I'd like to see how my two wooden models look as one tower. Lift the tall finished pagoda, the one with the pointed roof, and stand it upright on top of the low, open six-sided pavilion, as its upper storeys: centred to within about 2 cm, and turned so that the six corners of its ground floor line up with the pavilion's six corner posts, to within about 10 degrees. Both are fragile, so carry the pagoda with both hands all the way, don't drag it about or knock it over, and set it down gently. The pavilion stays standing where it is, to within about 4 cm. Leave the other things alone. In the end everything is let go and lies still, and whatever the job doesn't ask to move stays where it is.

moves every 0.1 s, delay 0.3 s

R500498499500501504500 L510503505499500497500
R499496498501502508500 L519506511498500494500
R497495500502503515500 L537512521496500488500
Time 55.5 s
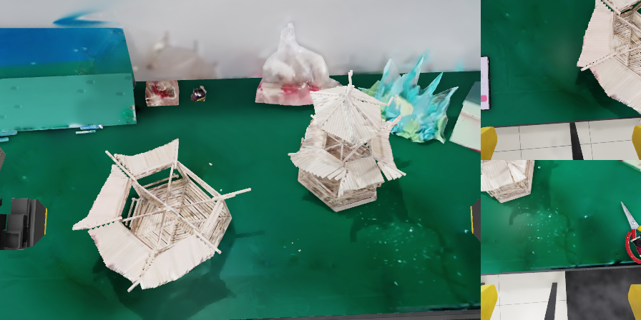C556 R588637314502588548600498501094 L411642320495587549600506499094

R495493503505503520500 L550516528496499484500
R492495508506504524495 L559516534496498481494
R489497512507503526495 L561517533495497479494
R487504516506503526493 L561517532494497478493
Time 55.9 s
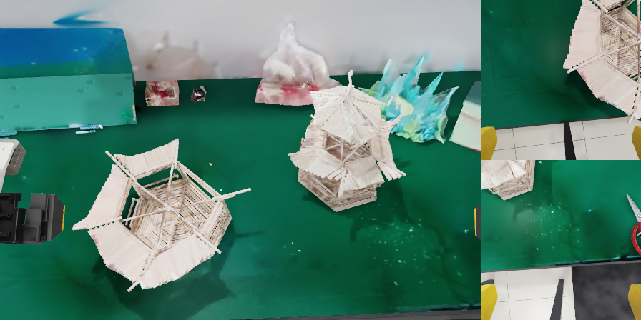C556 R589638313496589546600505497094 L418645324501589546600501496094

R486511519505503527495 L562515532495497478495
R486516522504504527493 L564513532495497479493
R486518523504504527495 L564512531495497479495
R486520525504504527493 L564510532495498479494
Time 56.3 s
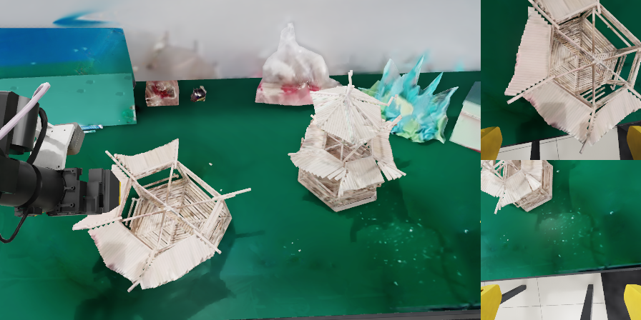C556 R589640316480584550596527493087 L437654336517590541598483496086

R486522525503504528495 L564506533495498478500
R486525527502504528493 L565505533496498478493
R486527528502505529495 L565505533496499478495
R485529529502505530493 L565507531495499478493
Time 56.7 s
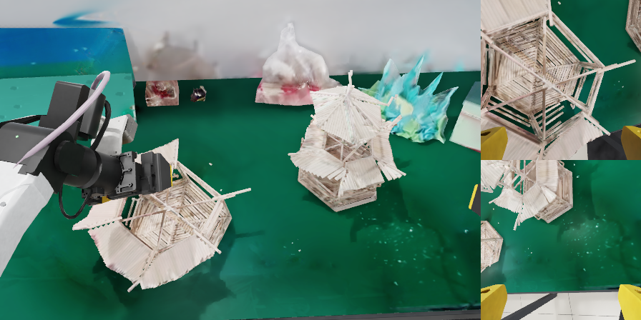C556 R588648324464576554587549490078 L457663346533588535594466499078

R483530529501505530495 L565507531494499478495
R481531529499504532493 L565508530493500477493
R480532530498504533495 L565508529493500477495
R476532529498503533500 L562508526493500476500
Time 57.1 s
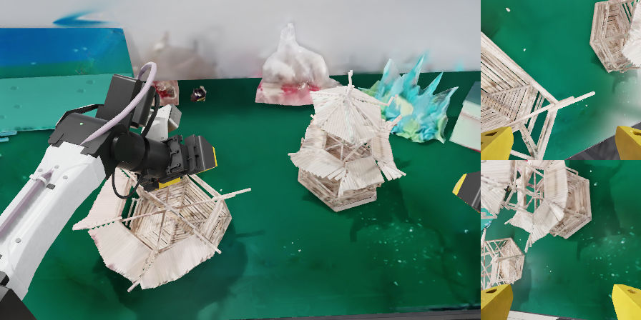C556 R586659334451563561573568489070 L476671358548582532586449501070

R475531527497502534500 L559508523492501477500
R475526522495502533500 L551506518492501478500
R476523518493501532500 L544505515492502480500
R478516512492501527500 L534501509493502483500
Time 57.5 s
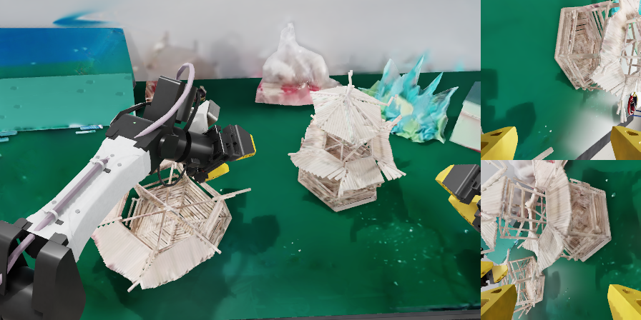C556 R584671347441544568553584490065 L496679369564571528573432505064

R481512508492500524500 L528498507495502485500
R484507504493499519500 L521495504497502488500
R486505503494499515500 L517494502497502490500
R488503500495498510500 L512494501498502493500
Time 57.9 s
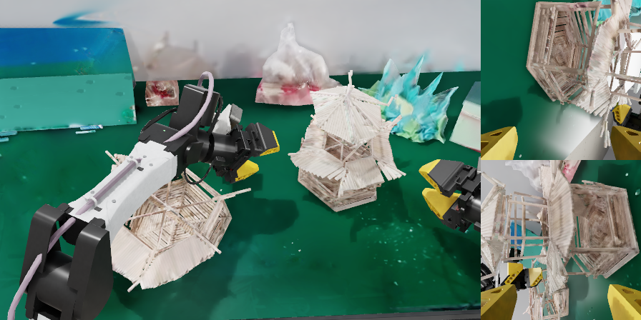C556 R580679355435528571530595490065 L508686374575561524560421510064

R490501499496498507500 L508495500499502495500
R492501499498498504500 L507495500500502496500
R493500499499497503500 L506494500501502497500
R493501499499497502500 L506495500501502497500
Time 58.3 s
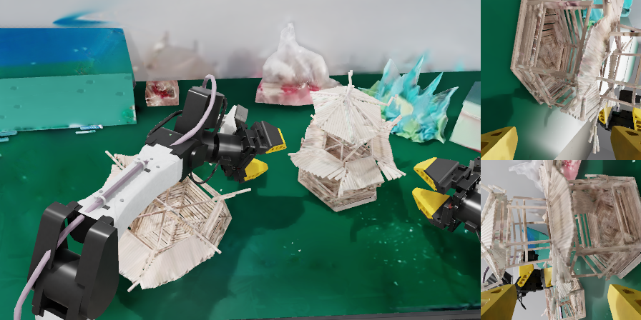C556 R578680356433523571518597486065 L512686375580556523554417513064

R493500499500497502500 L506496500501502498500
R495500499 L505496500
R497500499 L504497501
L502495502
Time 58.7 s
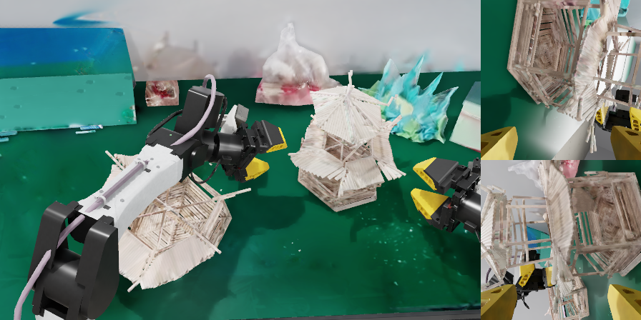C556 R578681356432523570516597485065 L512686375581555523553416513064

L501495502
L500496501
hold
hold
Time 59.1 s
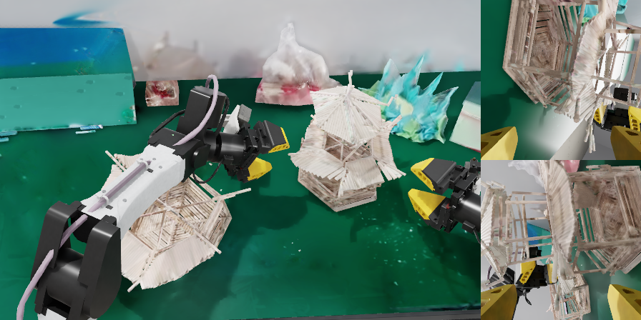C556 R577680356431522569515598485065 L513685375581554522552416512064

hold
R495502505 L506504501501500497500
R490504511 L513508502501501494500
R487505514 L517514501500501493500
R490504516 L517524496496502495500
R495499517500504499500 L514526495494501496500
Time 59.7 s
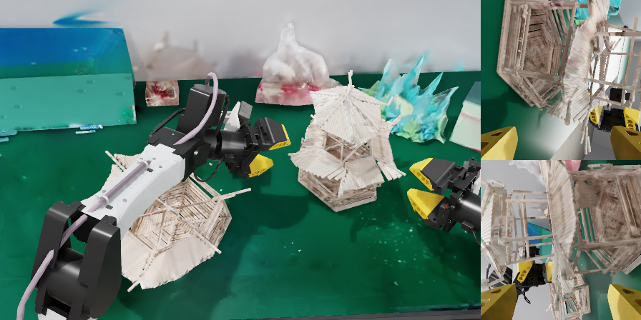C556 R575681356430521568516598486065 L515683377583550524550414508064

R499496517501504499500 L509524495494501498500
R501493517502504498500 L507520496495500498500
R502492517503503498500 L506518497496500498500
R501490517503503498500 L506517497496500498500
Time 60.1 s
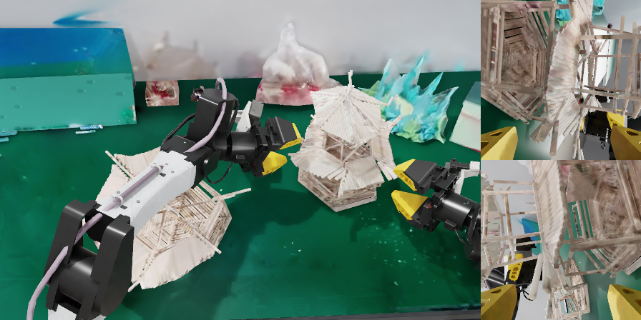C556 R570685358429522566515597483065 L521685378587543524543410505064

R502490517503503498500 L506518496496500499500
R502490517504503498500 L505518496496500499500
R502490517504503498500 L505517497496500499500
R503490514503503498495 L503515496496500500495
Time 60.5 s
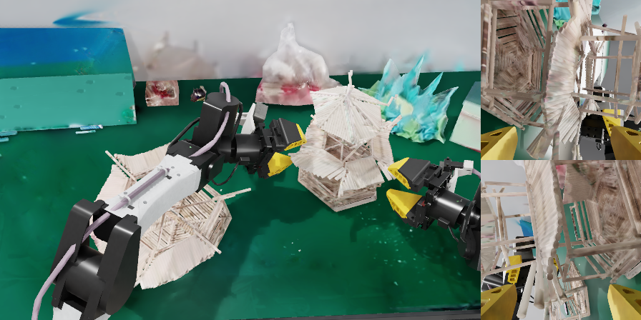C556 R568686360429523566515597482065 L524686379589540524540408505064

R504489513503503498495 L501515496496500501495
R506488512504503498490 L500511497498500501490
R506488512504503498490 L499510497498500501490
R506488511504503498490 L499510497498500501490
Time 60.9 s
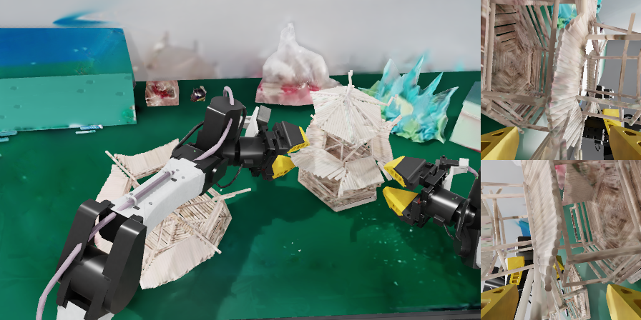C556 R567686361429523567515597482062 L525688378589538523538408506061

R506488511503503498490 L499510498498500501490
R504490509503502499490 L499510498498500501490
R503494506502501499490 L499510498498500501490
R501498502500501500490 L499508498499500501490
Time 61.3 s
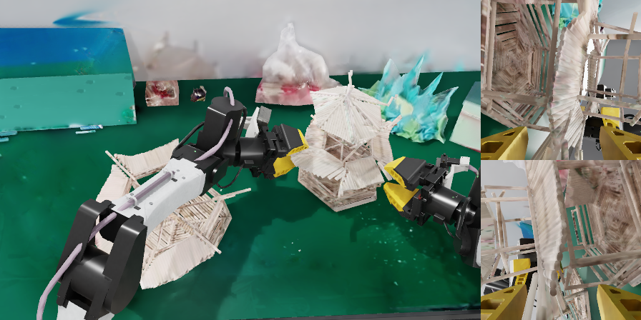C556 R567685362430523568515597483047 L525688378589538523538408506047

R501499501500500500490 L500505498499500500490
R500500500500500500490 L500501499500500500490
R500500500500500500490 L500500500500500500490
R500499500500500500490 L500500500500500500490
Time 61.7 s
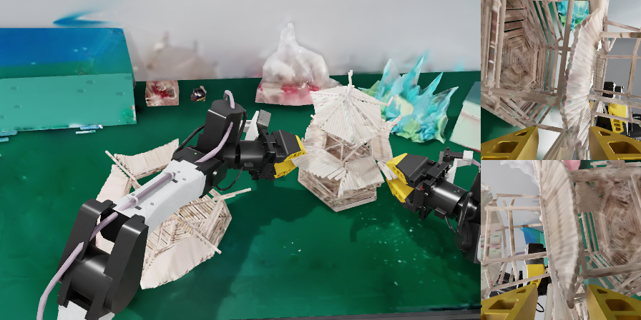C556 R568684364431522569516598485032 L525691378589539522539408508032

R499498499501499500490 L500500500500500500490
R499498499501499500495 L500500500500499500495
R499498499501499500495 L500500500500500500495
R500498500501499500495 L500501500499500501495
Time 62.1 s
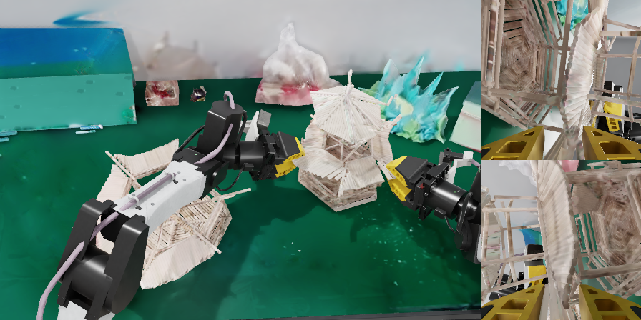C556 R568684364431522569516597484023 L525691378589539523538408507025

R500498499501499500505 L500500500499500501505
R500498499
R499498500
R499498499
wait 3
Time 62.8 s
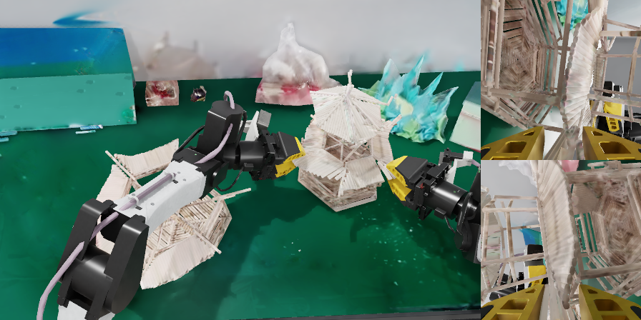C556 R568684364431522569516597484023 L525691378589539522538408507025

hold
hold
R500495500 L500497500
R500491500 L500493500
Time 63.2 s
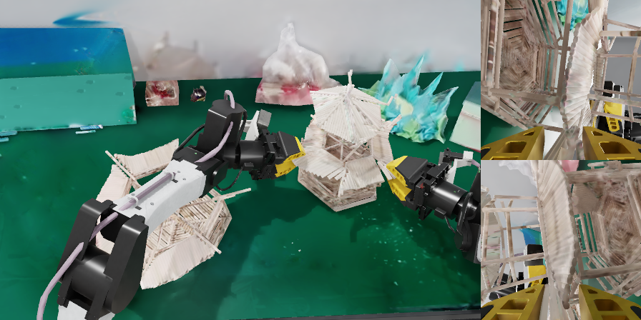C556 R568684364431522569515597484023 L525690378589539522539408507025

R500480500 L500482500
R500469500 L500472500
R500466499 L500469500
R500464499504500499500 L500467500503499498500
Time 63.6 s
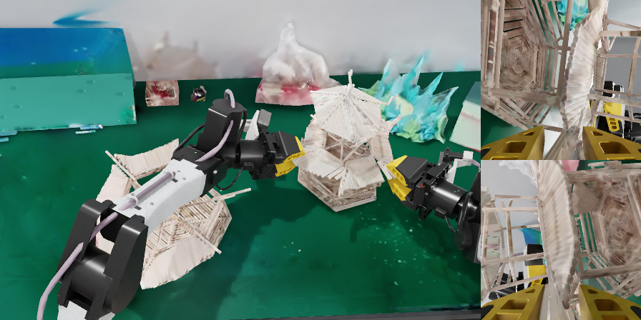C556 R568684364431523569515597483023 L525690378589540522539408508025

R500467501505500499500 L500470501504499497500
R499469501506500499500 L500471501505499497500
R500471502507500499500 L500472501505499497500
R500471502507500499500 L500472501505499498500
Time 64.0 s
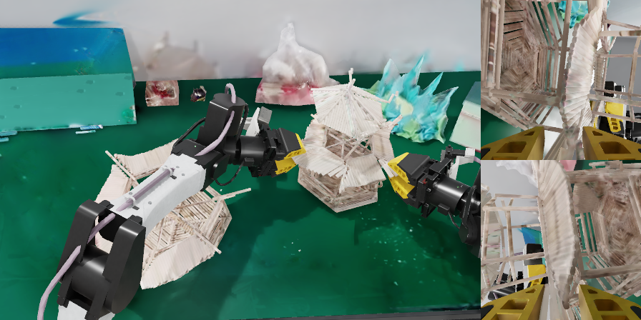C556 R568681364431526568515597479023 L525688377588542520541409511025

R499471502507500499500 L500472501505499498500
R500471502507500499500 L500472501506499497500
R500475502506500499500 L500474501506499498500
R500481502505500499500 L500481501505499498500
R500491502 L500490501503500499500
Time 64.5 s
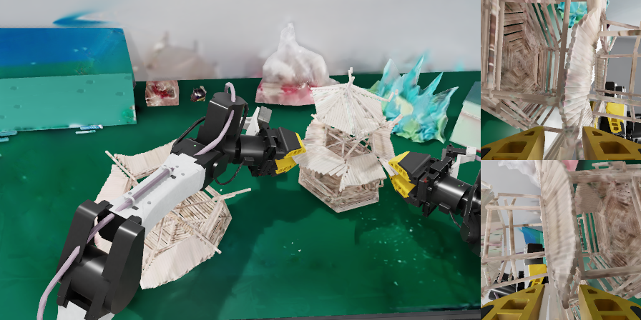C556 R568679363431525568515597480022 L525687377589542520540409512025

hold
R500504500
R500504500
R500504500
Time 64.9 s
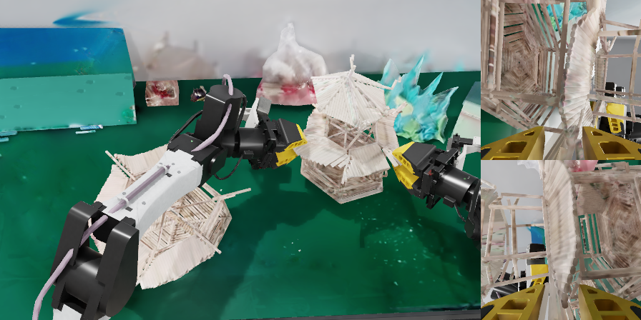C556 R568673364431522569516598485022 L525681378589539523539408508025

R500504500
R500504500
R500504500
R500504500
R500504500
R500504500
R499497500 L500495500
R499490500 L500488500
R498475499 L498473499
R497460499 L497459499
R490441497503500499500 L491440497503500498500
R483428495505499499500 L483428494504500498500
R469426490507499499500 L470426488505500497500
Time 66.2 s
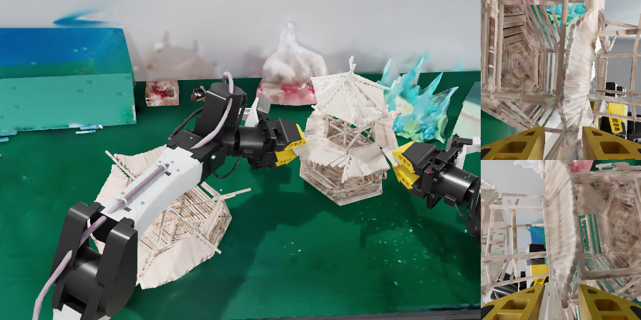C556 R568672364431524568514597481022 L525679377588542521540409511024

R460430486508499499500 L461429484506500497500
R450446480506498499500 L452445477504501497500
R443464478503498500500 L446463474
R439481477 L442479472500501499500
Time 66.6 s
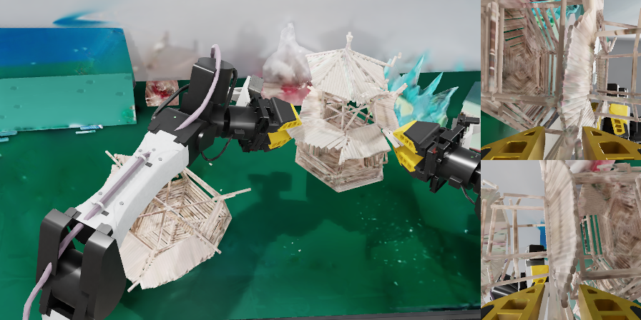C556 R563653362432523569515597482022 L519661376588542523541409509024

R438490475499499501500 L441488471
R439499473 L441496470499501499500
R441504472498500501500 L441500470500501500500
R440507473 L441503471
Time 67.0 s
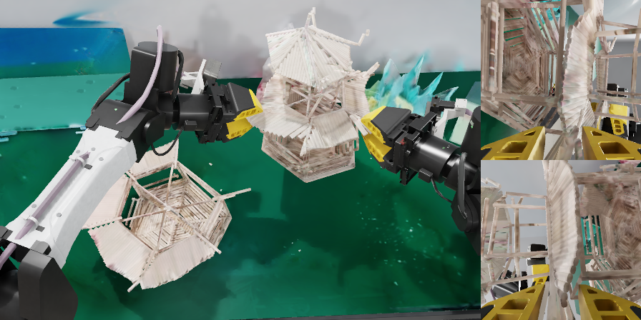C556 R544639356430519569516598490022 L500647369588539527539408505024

R440508473499500500500 L441504471
R441508473 L442503472502502499500
R442508473500501500500 L443504471503502499500
R442509473 L443503472504502499500
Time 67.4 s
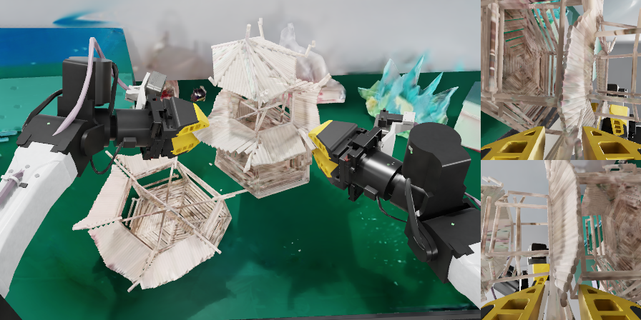C556 R523638347429518568516598490022 L479646360587540528539408507024

R441510475500501499500 L443504472504502499500
R445514479 L447507476505502499500
R448515484500501498500 L451507480507502499500
R456515489501502498500 L459507487509503499500
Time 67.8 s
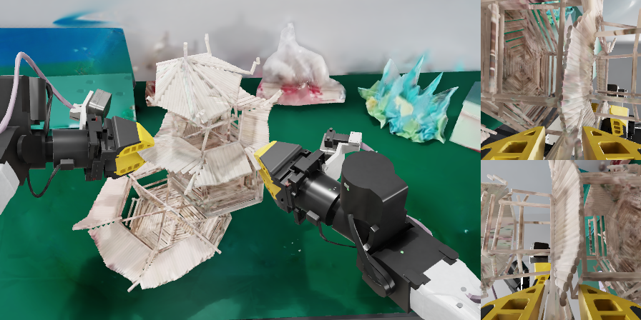C556 R503637337428516567515599492022 L459645350587540528539408509024

R462517493502503497500 L465509493511503499500
R474524498501503497500 L476516499510503498500
R482528501500503497500 L485520501509503498500
R490528502500502497500 L493520501506503498500
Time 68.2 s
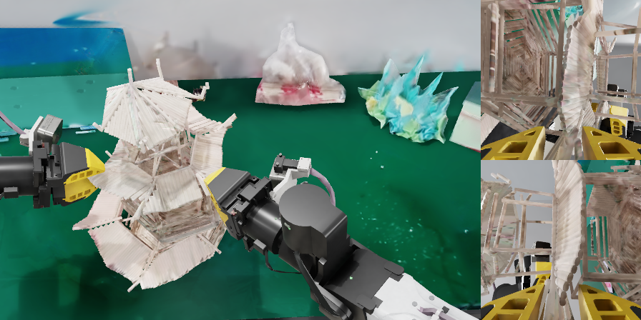C556 R486640329426516566514599492022 L442649341587541528540409511024

R495530501499502496500 L497522499501502497500
R498529501499502496500 L500521499499501497505
R499528501498502496500 L501519499498501497500
R499524501498501496500 L502514499497501497500
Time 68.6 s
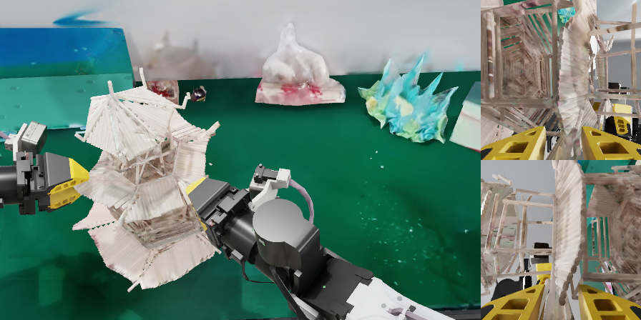C556 R480644329427514567513599494022 L436652341587540531541409502023

R499521501498501496500 L502511499497501497500
R499520501498501496500 L502510499497500497500
R499520501498501496500 L502510499496500497500
R499520501498501496500 L502510499496500497500
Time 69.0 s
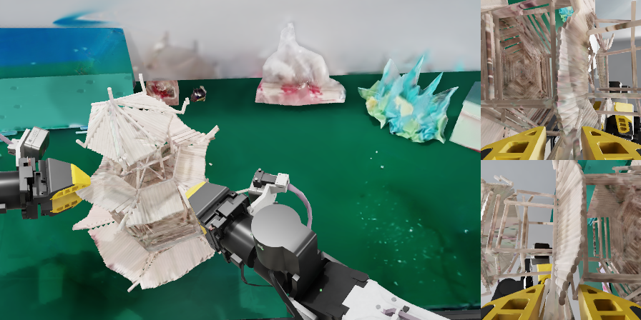C556 R480646328427514567514599494022 L436655341587539531541409500023

R499519500499501496500 L502509499496500497500
R499518500499501496500 L502508499496500497500
R500515500499501497500 L502504499497500498500
R500511500499501497500 L502500499498500498500
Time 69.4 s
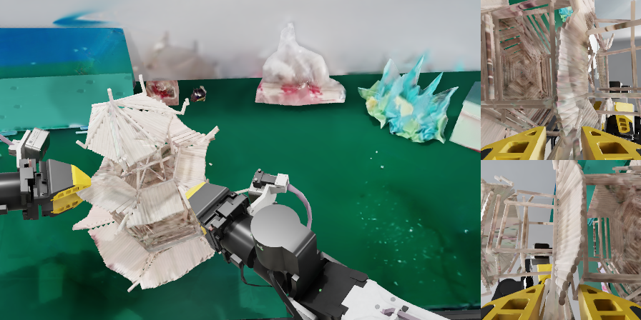C556 R480647329427514567514599494022 L436656341587539531541409500023

R500509500 L502498500
R500508500 L502498500
R500508500 L502498500
R500508500 L502498500
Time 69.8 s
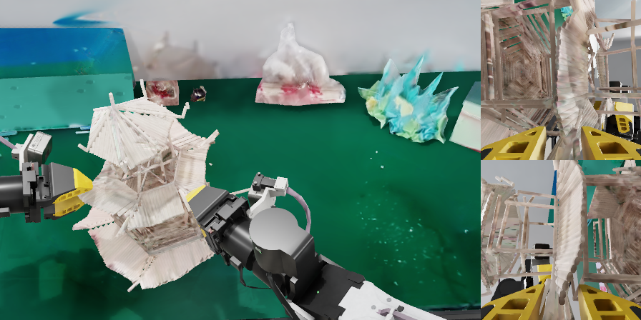C556 R480649329428515567514599493022 L436658341587539530540408501023

R500507500 L501498500
R500507500 L501498500
R500507500 L501498500
R500507500 L501498500
R500506500 L501498500
R500506500 L501498500
R500506500 L501498500
R500506500 L501497500
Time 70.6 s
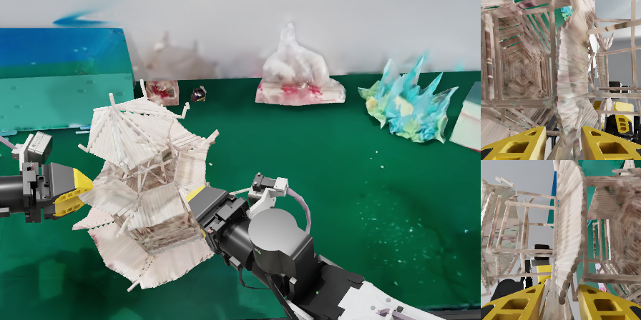C556 R480649329428515568515599494022 L436658341587539530540408501023

R500505499 L501498500
R499504499 L501498500
R499504499 L501498500
R499503499 L501498500
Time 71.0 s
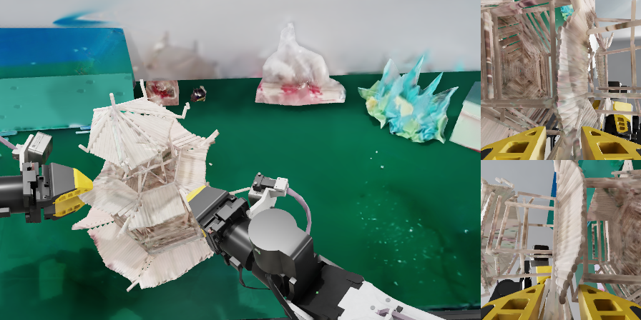C556 R480650329429515568516599494022 L436658341587538530540408502023

R499503499 L501498500
R499503499 L501498500
R499503499 L501498500
R499502499 L501498500
R499503499 L501498500
R499502499 L501498500
R499502499 L501498500
R499502499
R498501499501499500500 L500497501503500500500
R498500500504499501500 L499497502505501500500
R497500501507500501500 L498497502507501500500
R497499501510500500500 L498497504510501501500
R497498500510500500500 L498499504511501501500
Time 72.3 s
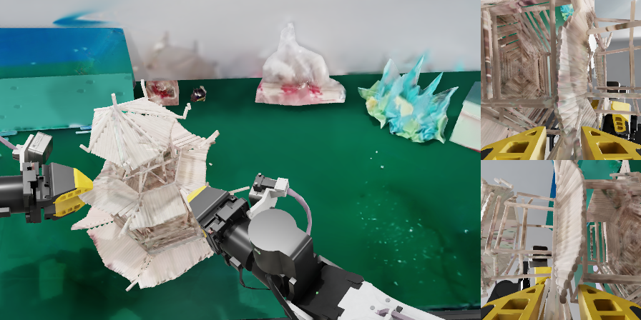C556 R480650329429515569516599495022 L436658341588538530539408503023

R497499498509499500500 L498501502510501500500
R497499497508499500500 L498502500508500500500
R497498497506499500500 L498502500507500500500
R496498496504498501500 L498502499505500501500
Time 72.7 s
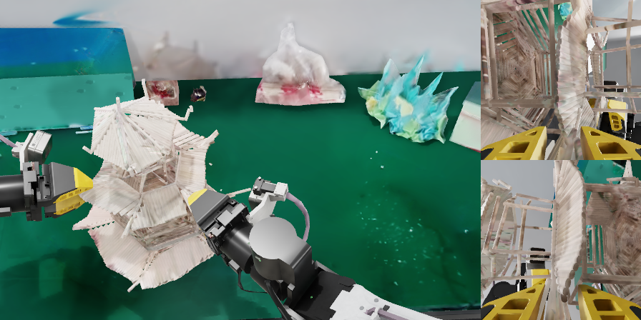C556 R480653330430510571515599501022 L435659342587538531540409497022

R496500496503498501500 L498504498504500502500
R496503497503498500500 L497506498504500503500
R496502497502498500500 L497506498504500504500
R496503497501497500500 L497507498503500505505
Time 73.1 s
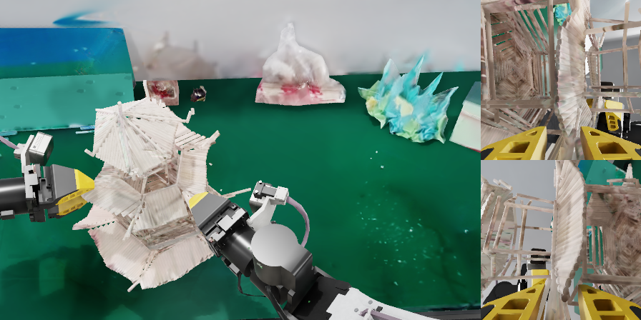C556 R480655330431507572515599505022 L436660343588534533537407494022

R496505497 L497507498503501505500
R495504497 L497507498502501506500
R495504497 L497507499503501506500
R495504497 L497507499503501506500
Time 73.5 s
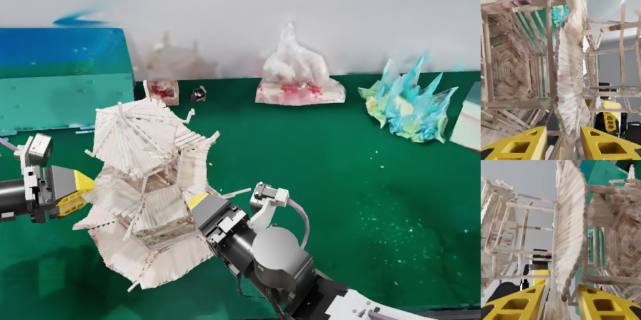C556 R480655330431506572514599506022 L436660343589531533536407493022

R495504497 L497507499503501506500
R495504497 L497507499503501506500
R495504497 L497507499503501506500
R495504497501497499500 L497507499503501506500
R496504497 L497507499503501506500
R495504497500497499500 L497507499503501506500
R495504497500497499500 L497507499503501506500
R495504497500497499500 L497507499503501506500
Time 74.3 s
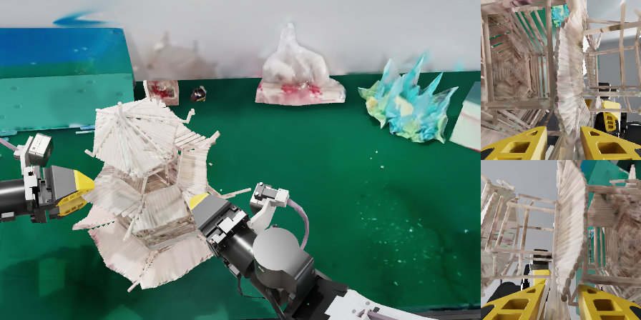C556 R480655330431505572514599507022 L436660343589531533536407493022

R495504497500497499500 L497507499502501506500
R495504497500497499500 L497507499502501505500
R496504497500497499514 L497507499502500505514
R496504497500497499513 L497507499502500505512
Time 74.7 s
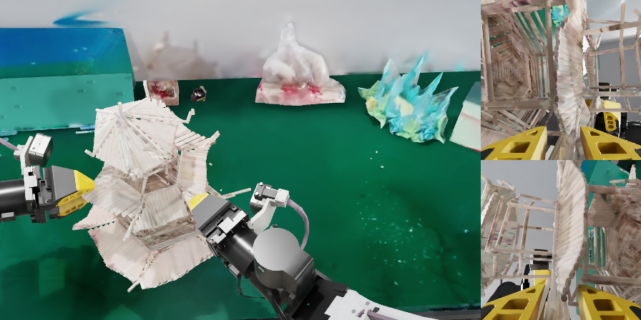C556 R480655330431505572514599507022 L436660343589531533536407493022

R497502498500498500507 L496507499501500505507
L491505501502498505500
L492504501502498505500
L493503501501498504500
